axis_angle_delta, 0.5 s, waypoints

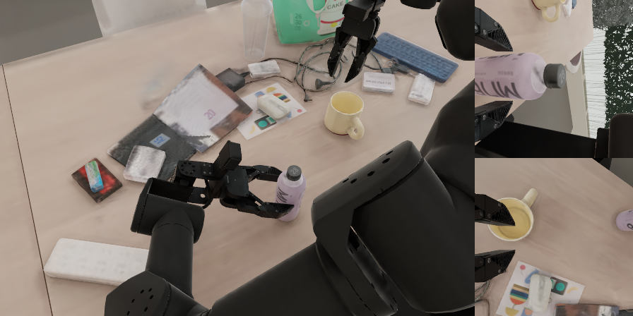R 392 -237 168, -7 30 -95, 97 26 1, 37. L 249 78 86, -54 -77 -33, -82 57 0, 74. Camera 1 441 786, 46 -39 -80, -64 -76 0

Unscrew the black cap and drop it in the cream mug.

right position: 0.0 0.0 0.0; rotation: 0.12 0.67 -0.74 0.1; gripper: 3.8
left position: 1.7 -1.5 2.1; rotation: 0.04 0.02 1.00 4.4; gripper: 2.0
